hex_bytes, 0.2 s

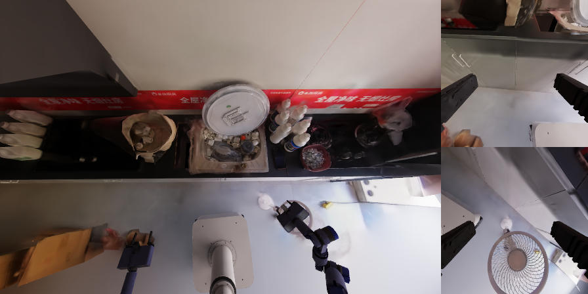R 394 966 -97, -4 93 38, 74 -23 64, 82. L -445 936 -243, -8 53 84, 100 0 10, 82. Base. Head -28 47. Camera 1050, 0 96 29, 100 0 0

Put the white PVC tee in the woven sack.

800800800800800800000800800800800800800000873849814800800
